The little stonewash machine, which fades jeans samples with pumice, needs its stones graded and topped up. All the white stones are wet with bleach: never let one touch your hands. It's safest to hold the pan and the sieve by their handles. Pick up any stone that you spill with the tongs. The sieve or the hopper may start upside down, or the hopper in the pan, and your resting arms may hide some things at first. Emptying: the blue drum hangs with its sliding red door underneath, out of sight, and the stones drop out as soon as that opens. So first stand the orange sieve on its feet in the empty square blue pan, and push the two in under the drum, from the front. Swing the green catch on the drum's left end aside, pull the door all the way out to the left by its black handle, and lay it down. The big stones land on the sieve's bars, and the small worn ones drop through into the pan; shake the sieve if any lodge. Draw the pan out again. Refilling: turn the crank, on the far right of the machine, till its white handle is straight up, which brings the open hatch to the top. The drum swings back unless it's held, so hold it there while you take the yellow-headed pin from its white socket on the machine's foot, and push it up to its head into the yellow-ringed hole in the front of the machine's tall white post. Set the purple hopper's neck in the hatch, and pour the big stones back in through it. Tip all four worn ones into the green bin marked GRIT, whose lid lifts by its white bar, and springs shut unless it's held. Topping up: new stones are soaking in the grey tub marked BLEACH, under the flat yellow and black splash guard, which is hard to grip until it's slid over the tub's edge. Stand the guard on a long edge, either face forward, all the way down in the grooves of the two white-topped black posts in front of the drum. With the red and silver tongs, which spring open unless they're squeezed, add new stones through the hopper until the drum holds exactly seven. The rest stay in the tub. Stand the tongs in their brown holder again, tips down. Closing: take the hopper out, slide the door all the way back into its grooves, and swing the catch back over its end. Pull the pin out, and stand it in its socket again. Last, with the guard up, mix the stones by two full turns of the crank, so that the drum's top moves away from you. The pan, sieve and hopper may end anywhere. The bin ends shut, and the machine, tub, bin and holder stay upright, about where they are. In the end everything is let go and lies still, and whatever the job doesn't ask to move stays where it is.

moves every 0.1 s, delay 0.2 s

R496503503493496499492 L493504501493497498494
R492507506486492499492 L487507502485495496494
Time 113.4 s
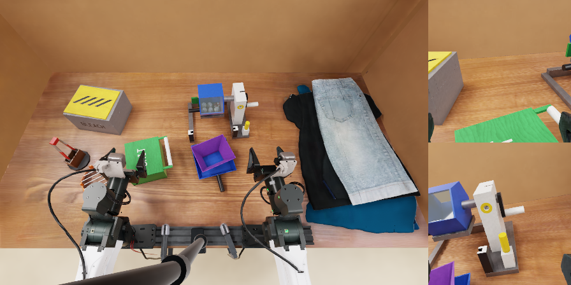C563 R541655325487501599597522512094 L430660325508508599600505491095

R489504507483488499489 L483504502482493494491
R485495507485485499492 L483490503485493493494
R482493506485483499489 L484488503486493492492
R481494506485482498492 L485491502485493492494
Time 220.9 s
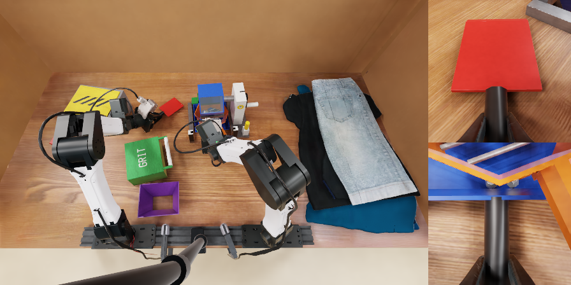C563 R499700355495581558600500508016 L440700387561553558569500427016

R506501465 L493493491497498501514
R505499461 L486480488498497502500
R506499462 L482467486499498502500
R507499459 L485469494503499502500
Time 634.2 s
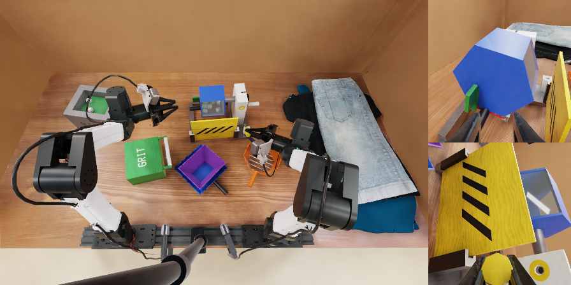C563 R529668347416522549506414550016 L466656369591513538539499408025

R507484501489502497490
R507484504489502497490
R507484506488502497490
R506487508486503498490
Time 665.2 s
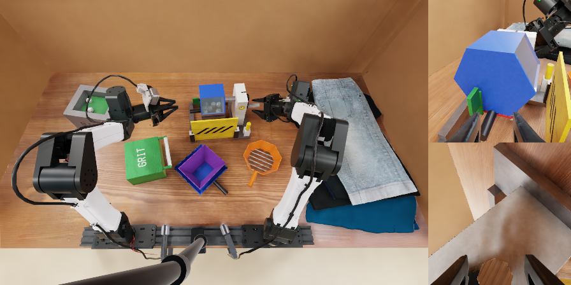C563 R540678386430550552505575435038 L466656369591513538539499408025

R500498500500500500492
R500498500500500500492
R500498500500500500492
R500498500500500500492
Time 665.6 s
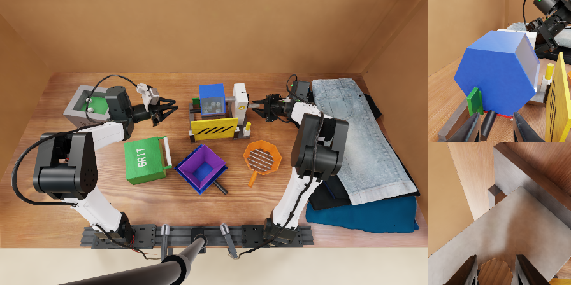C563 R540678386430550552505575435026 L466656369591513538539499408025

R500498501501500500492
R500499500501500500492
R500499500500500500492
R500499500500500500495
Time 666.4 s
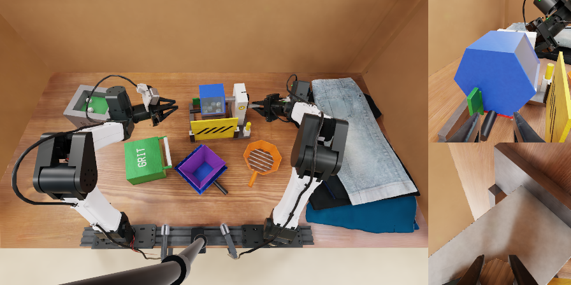C563 R540678386430550552505575435018 L466656369591513538539499408025

hold
R501494492
R501489484501499502500
R501483481502499502500
R499477480503498503500
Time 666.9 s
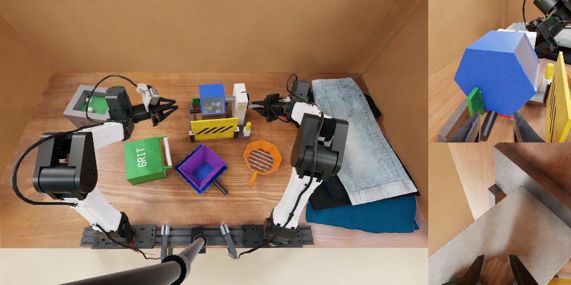C563 R540677385430550552505575435018 L466656369591513538539499408025

R497470485505497503500
R496463487507496504500
R496455491509495504500
R495448494511495504500
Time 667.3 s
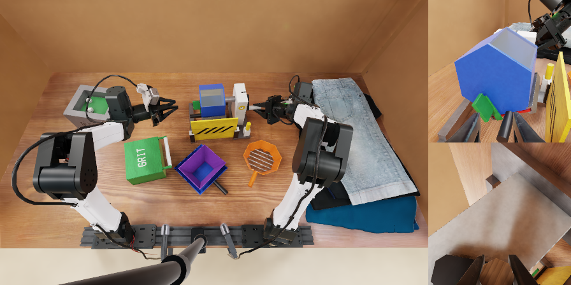C563 R541674380431551551505575434018 L466656369591513538539499408025

R494444497513495504500
R492442500513495504500
R492443503512495503500
R493444506512495503500
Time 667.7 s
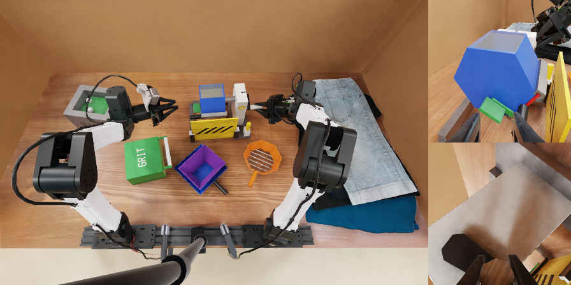C563 R541670378431551551505574433018 L466656369591513538539499408025

R494448510512496502500
R494452513511496502500
R495454517511497501500
R495457520511498501500
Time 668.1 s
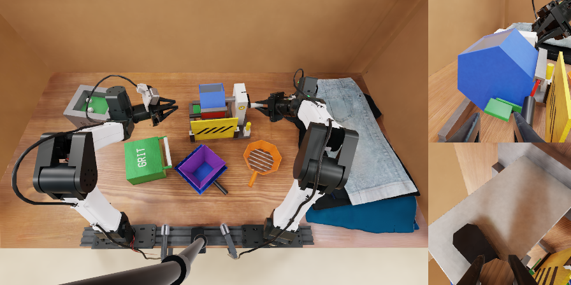C563 R541667378431552550506573431018 L466656369591513538539499408025

R496464523510498501500
R496470525508499500500
R496479526506499500500
R497489524504500499500
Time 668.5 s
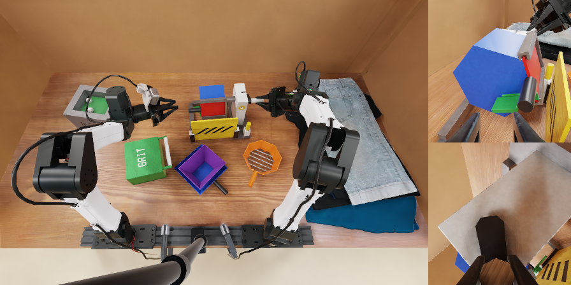C563 R541661382431551551506574433018 L466656369591513538539499408025

R497495522502500499500
R497499521
R497501520
R496503519501500500500
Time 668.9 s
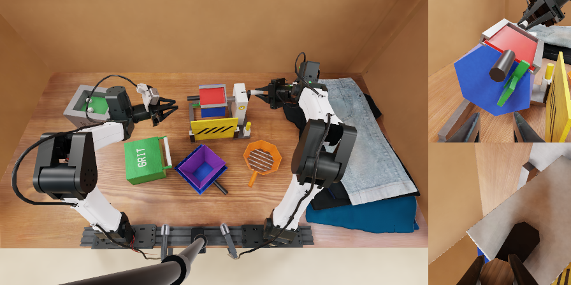C563 R540658388430550552506575434018 L466656369591513538539499408025

R496504519
R495504519501499501500
R494505517
R494505516502498501500
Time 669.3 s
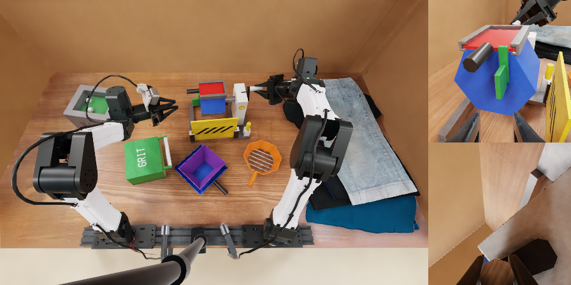C563 R540659393430550552505575434018 L466656369591513538539499408025

R493506512502498502500
R493508510502498502500
R494509507502498502500
R494510506502497502500
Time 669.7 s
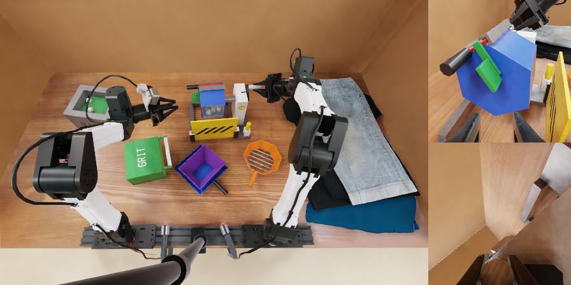C563 R539662396430550552505576435018 L466656369591513538539499408025

R496509504503497502500
R498508502503498502500
R499506499504498502500
R501504497505498501500
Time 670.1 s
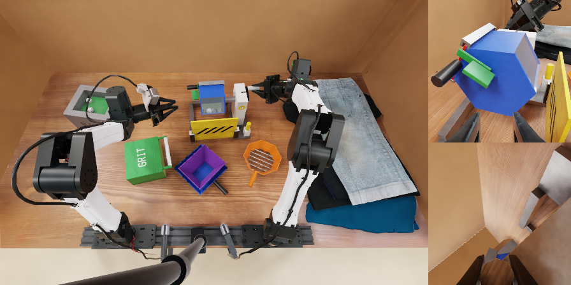C563 R539666398430549552505576435018 L466656369591513538539499408025

R502506494504499501500
R501508491503499500500
R501509488
R501507485501498501500
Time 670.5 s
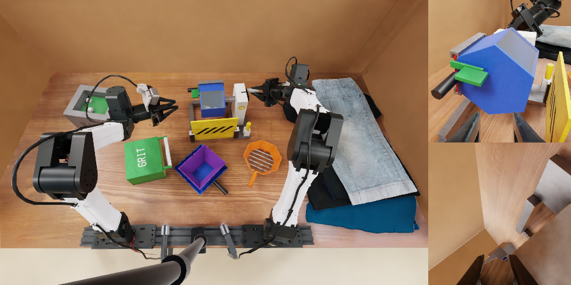C563 R539671398431549554506577437018 L466656369591513538539499408025

R501501486502498501500
R502498488504499500500
R501496491504499500500
R501496490503499500500
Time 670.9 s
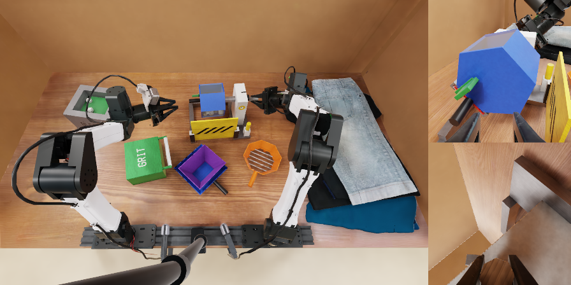C563 R540677393431551552505575434018 L466656369591513538539499408025

R501496491
R501497490
R502497491502499501500
R501497491
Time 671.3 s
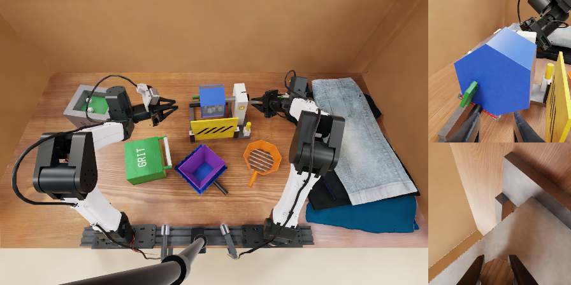C563 R540678390431550552505575434018 L466656369591513538539499408025

R499498490
R498499488500499501500
R499499490
R500498493
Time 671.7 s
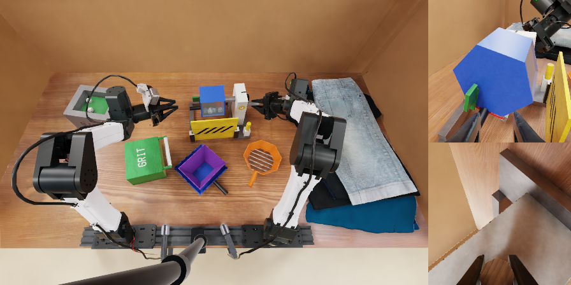C563 R540678388431550552505576435018 L466656369591513538539499408025

R500498494
R499498494
R499498494
R500498494
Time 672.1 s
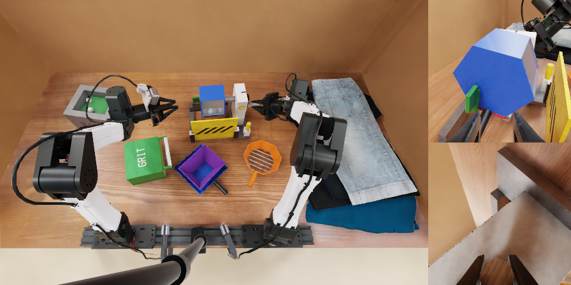C563 R540678387431550552505575435018 L466656369591513538539499408025

R500498494
R500498494
R499498494
R499498494
R499498496
R499498496
R499498496
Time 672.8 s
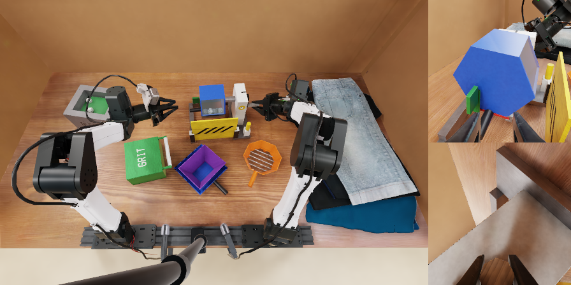C563 R540678387431550552505575435018 L466656369591513538539499408025

R500498496
R500499496
R499499496
R499498496
R499499496
R499499497
R499498497
R499499496
R499499497
R500498497
R500499496
R499498497
R499499496
R500496490
R501493484500498502500
R500487481501498503500
R498482481503497503500
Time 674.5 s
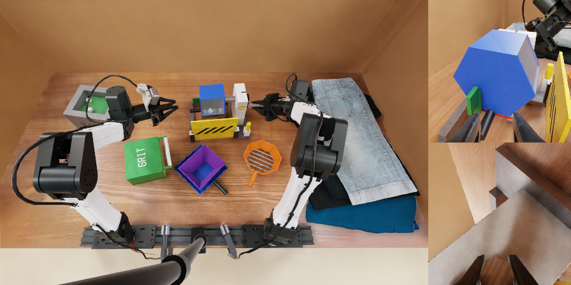C563 R540678385431551552505575434018 L466656369591513538539499408025

R497475483504496504500
R496469485506496504500
R496461489508495504500
R495453492510495505500
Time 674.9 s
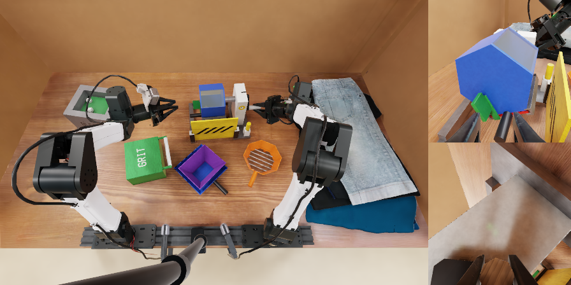C563 R541675381431551552506575434018 L466656369591513538539499408025

R494449496511494504500
R493445499513494504500
R492445502513494504500
R491444504513494504500
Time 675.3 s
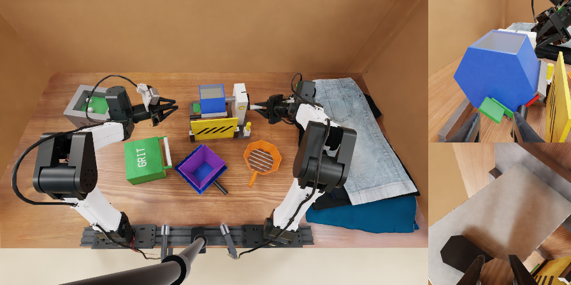C563 R541670379431551552506575434018 L466656369591513538539499408025

R492448508511495503500
R494451511511496503500
R494454514511497502500
R495457518510497501500
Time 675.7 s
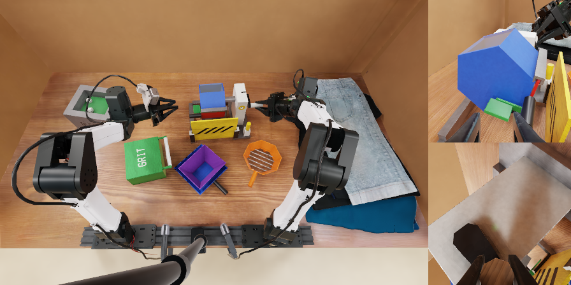C563 R541667378431552550506573432018 L466656369591513538539499408025

R495460521509498501500
R496465524509498500500
R496476525507499500500
R497485525504499500500
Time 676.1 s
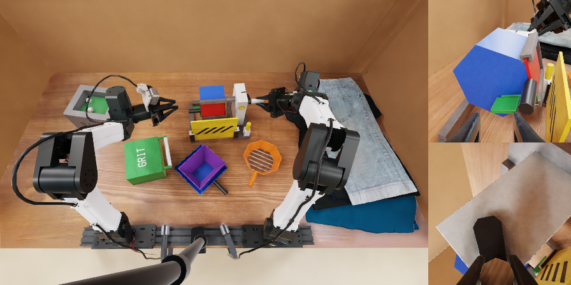C563 R541661381431551551506574433018 L466656369591513538539499408025

R497491524
R497496524502500500500
R496499523
R496502523
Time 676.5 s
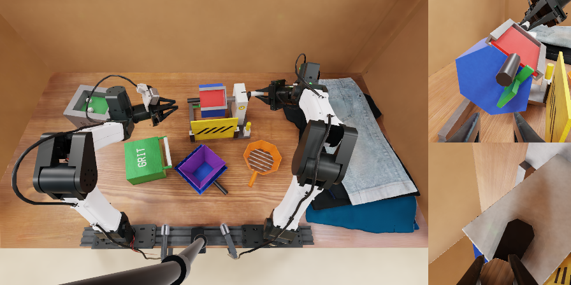C563 R540658386431551551506575434018 L466656369591513538539499408025

R495503522501499500500
R495504521501499501500
R494505519502498501500
R494505517502498502500
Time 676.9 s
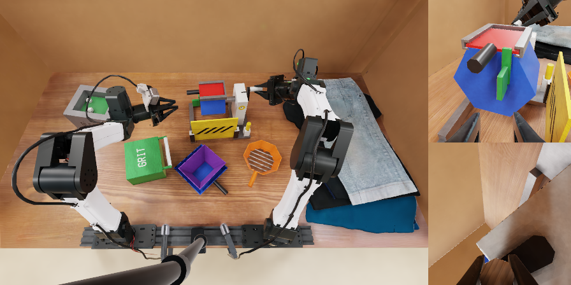C563 R540659392431550552506575434018 L466656369591513538539499408025

R493507515502498502500
R493509513502498502500
R493511510502497503500
R494512508502497503500
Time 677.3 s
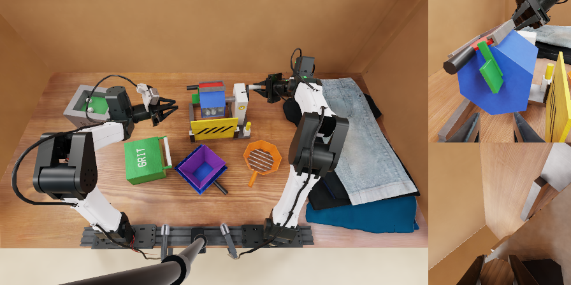C563 R539661396431550552505576435018 L466656369591513538539499408025

R496512506502497503500
R497510503502498502500
R499508500503498502500
R500507498504498501500
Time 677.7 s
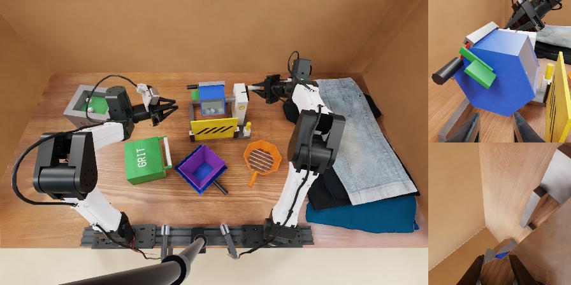C563 R539666398430549553505577436018 L466656369591513538539499408025

R501510495503498501500
R501512492502499500500
R501515488500499500500
R501517484
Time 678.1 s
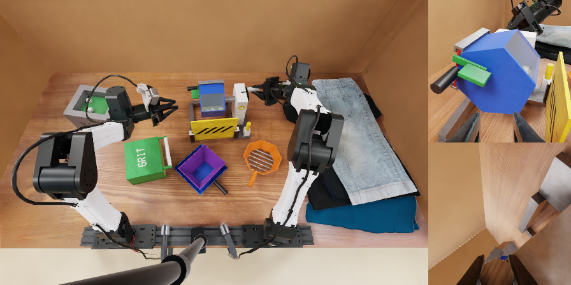C563 R539670398431548555505578438018 L466656369591513538539499408025

R501511482500498501500
R501502485503498501500
R502498488503498500500
R501498487
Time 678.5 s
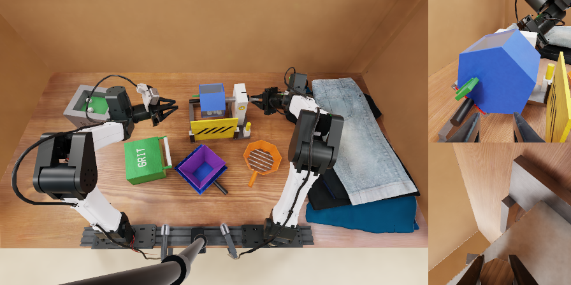C563 R540677392431551552505575434018 L466656369591513538539499408025

R501497489503498500500
R500497489503498501500
R500496491503498501500
R500496490502498501500
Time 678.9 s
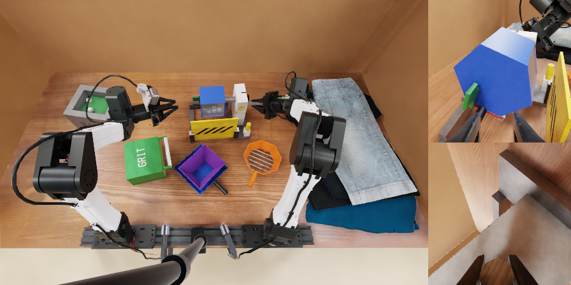C563 R540678388431551552505574433018 L466656369591513538539499408025

R499496490502498501500
R499496492502498501500
R499496491502498501500
R498495490
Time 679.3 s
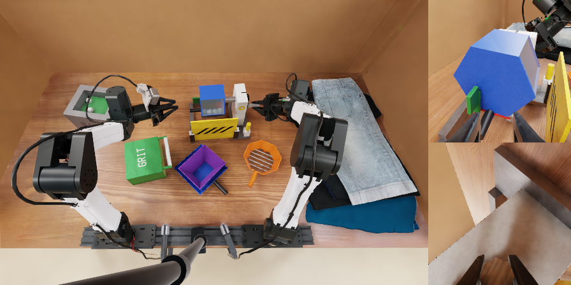C563 R540678386431551552505574433018 L466656369591513538539499408025

R498495491
R498496494
R498497496
R498497496
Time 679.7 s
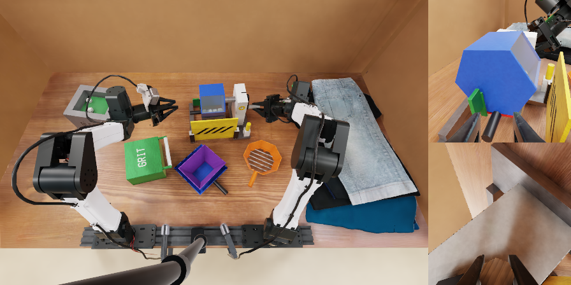C563 R541677384431551552505574433018 L466656369591513538539499408025

R498497496
R498497497
R498497497
R498497497
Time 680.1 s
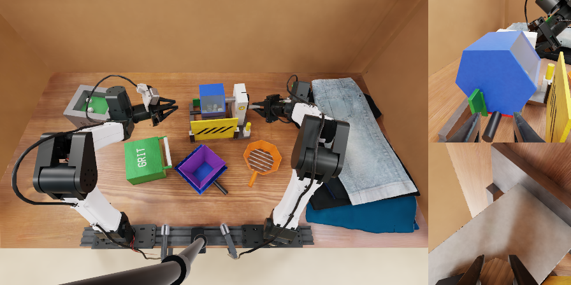C563 R541677384431551552505575434018 L466656369591513538539499408025

R498498497
R498498497
R499498497
R498498497
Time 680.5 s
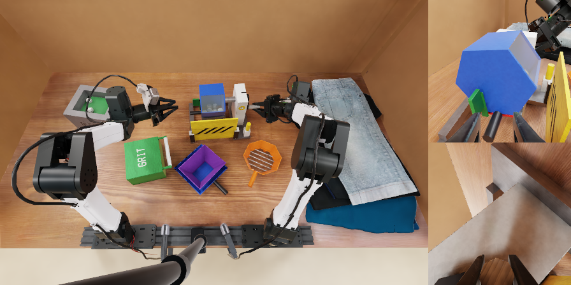C563 R541677384431551552505575434018 L466656369591513538539499408025

R498497498
R498498497
R498498498
R498498498
R498498498
R499497498
R499498498
R498498498
R498498497
R498498498
R498498498
R498498498
R498498498
R498498498
R498498498501498500526
R498498498501498500526
R500496501502500500513
R501495504
R502495504
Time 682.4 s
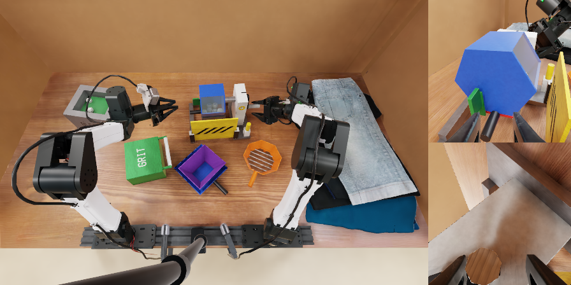C563 R540678382429550550506574433043 L466656369591513538539499408025

R503493506
R517481496
R531471485
R540454482503501498500
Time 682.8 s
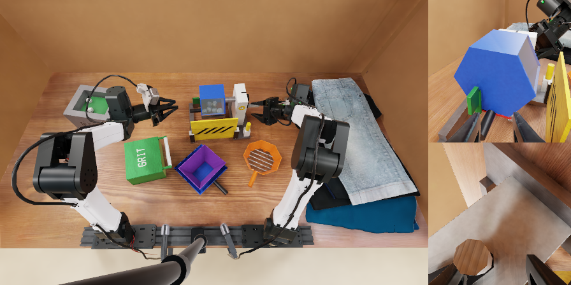C563 R539678381428550549505574433043 L466656369591513538539499408025

R543445488507501496500
R535432496512500495500
R530426498514499494500
R520444502512499494500
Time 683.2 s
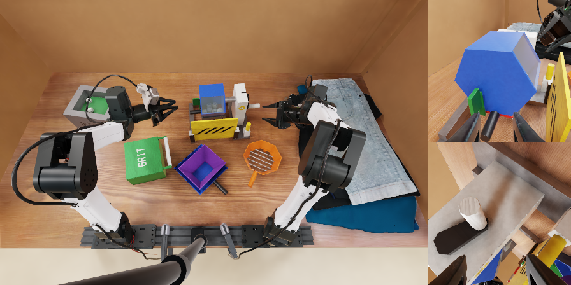C563 R550667371428551546502568427043 L466656369591513538539499408025

R514466507511499494500
R507483508507500496500
R506489507505501497500
R506489507504501497500
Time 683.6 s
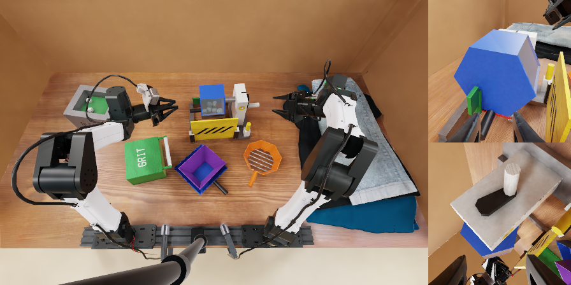C563 R554656370428550549505573432043 L466656369591513538539499408025

R506489507504501498500
R506489507504501498500
R506489507504501498500
R506489507504501497500
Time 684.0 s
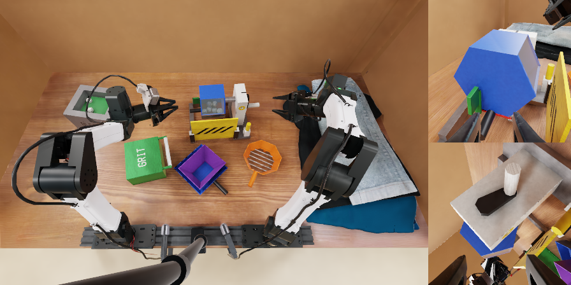C563 R554656370428550549505574432043 L466656369591513538539499408025

R507490507503502497500
R507490507503502497500
R507490507503502497500
R507490507503502498500
R507490507503502497500
R507490507503502497500
R507490507503502497500
R507490507503502498500
R507490507503502497500
R506491506503502498500
R506491506503502498500
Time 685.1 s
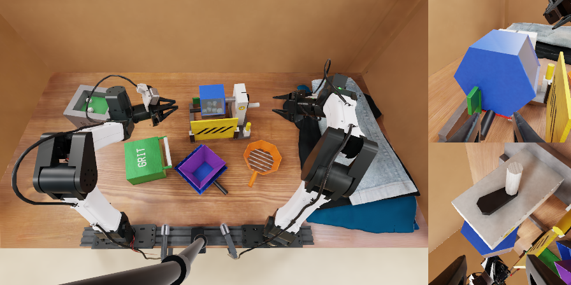C563 R554655370428550549505574433043 L466656369591513538539499408025

R506491506503502498500
R506492505502502498500
R506492505502502498500
R506491505502502498500
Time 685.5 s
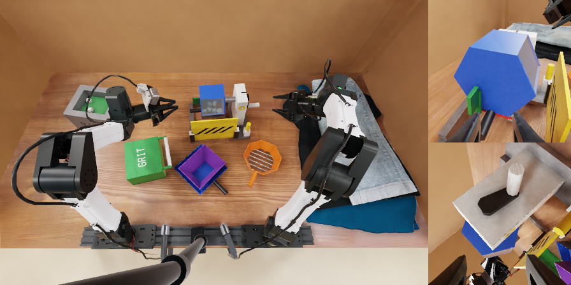C563 R554655370428549549506574433043 L466656369591513538539499408025

R506491505502502498500
R506492505502502498500
R506492505502502498500
R506492505502502498500
R506492505502502498500
R506491505502502498500
R505493505
R504495503
R503497502
R503497502
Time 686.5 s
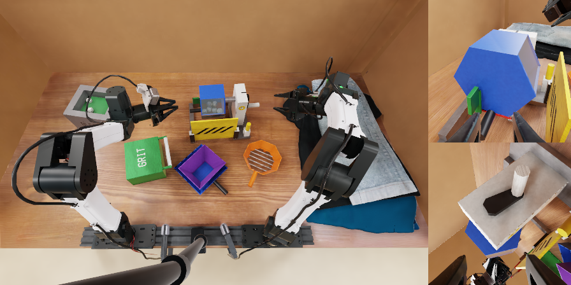C563 R555654371429549550506575434043 L466656369591513538539499408025

R503497502
